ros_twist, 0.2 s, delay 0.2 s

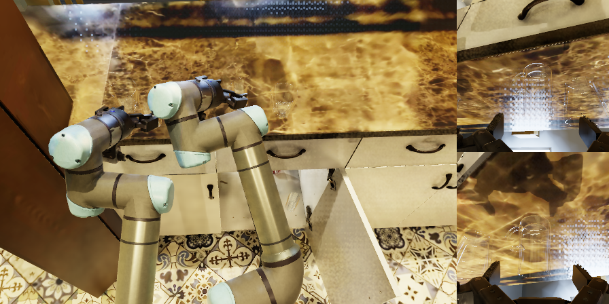R 639 -36 93, 62 -50 -60, 62 78 -1, 87. L 558 220 109, 76 -22 -61, 27 96 0, 87. Camera -41 -1 860, 52 -2 -85, -4 -100 -1

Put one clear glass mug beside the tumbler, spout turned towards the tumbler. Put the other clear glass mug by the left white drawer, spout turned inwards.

right_twist: {linear: {x: 0.035, y: -0.028, z: -0.032}, angular: {x: 0.00, y: 0.00, z: 0.00}}
right_gripper: {position: 0.088}
left_twist: {linear: {x: 0.042, y: -0.014, z: -0.038}, angular: {x: 0.00, y: 0.00, z: 0.00}}
left_gripper: {position: 0.088}
